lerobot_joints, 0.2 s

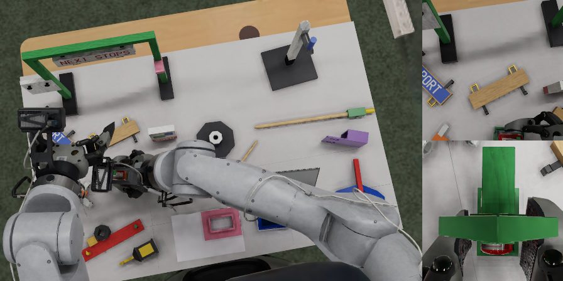R joints -43 -91 16 -58 -58 -17 31, 378 205 45, 15 69 -71, 98 -22 0, 35. L joints 90 -85 -93 -128 77 -6 -64, 453 233 259, 80 -14 -58, -15 -99 3, 121. Camera 225 27 1186, 17 -3 -99, -17 -98 0
{"right_j1.pos": -43.5, "right_j2.pos": -90.6, "right_j3.pos": 15.7, "right_j4.pos": -58.4, "right_j5.pos": -57.6, "right_j6.pos": -17.3, "right_j7.pos": 30.7, "right_grip.pos": 29, "left_j1.pos": 90.0, "left_j2.pos": -85.1, "left_j3.pos": -93.1, "left_j4.pos": -127.6, "left_j5.pos": 77.0, "left_j6.pos": -6.1, "left_j7.pos": -64.2, "left_grip.pos": 100}

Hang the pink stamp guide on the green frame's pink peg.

{"right_j1.pos": -43.5, "right_j2.pos": -90.6, "right_j3.pos": 15.7, "right_j4.pos": -58.4, "right_j5.pos": -57.6, "right_j6.pos": -17.3, "right_j7.pos": 31.0, "right_grip.pos": 31, "left_j1.pos": 90.0, "left_j2.pos": -85.1, "left_j3.pos": -93.1, "left_j4.pos": -127.6, "left_j5.pos": 77.0, "left_j6.pos": -6.1, "left_j7.pos": -64.2, "left_grip.pos": 100}
